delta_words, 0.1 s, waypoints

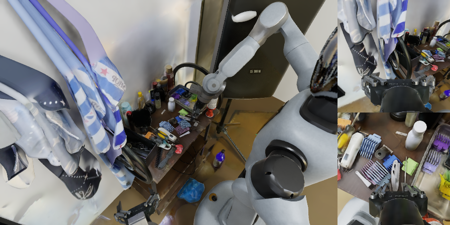R 132 890 704, -25 97 6, 25 0 97, 32. L -123 693 211, -32 60 73, 90 -3 43, 102. Camera 917, 0 77 64, 100 0 0

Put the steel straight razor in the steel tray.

R left 3 down 7 tipaway 0 close 1
